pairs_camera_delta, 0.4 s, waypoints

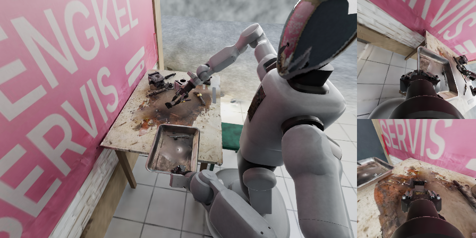R -35 -114 1185, -70 69 20, -45 -64 63, 40. L -36 260 811, -42 13 90, 12 -97 20, 12. Camera 803, 0 -72 -69

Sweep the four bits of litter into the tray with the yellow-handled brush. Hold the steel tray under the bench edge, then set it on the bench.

R: position x=-5 y=-11 z=+46 rotation rx=-2.6 ry=+1.8 rz=+5.2 grip=-40 | L: position x=+10 y=-45 z=+48 rotation rx=+0.3 ry=+0.3 rz=+0.3 grip=-12
